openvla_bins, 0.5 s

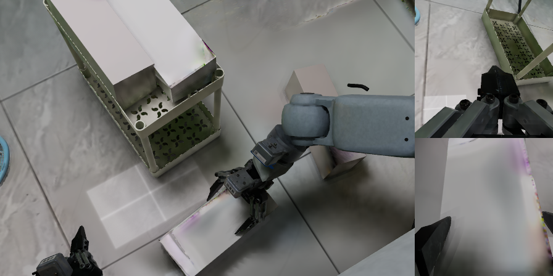R 31 169 1110, -53 69 49, -63 -71 33, 93. L -235 173 965, -9 -67 74, 88 -40 -26, 0. Camera 1185, 0 -34 -94

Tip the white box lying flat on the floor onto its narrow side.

136 137 115 170 97 140 233 128 128 128 128 128 128 0
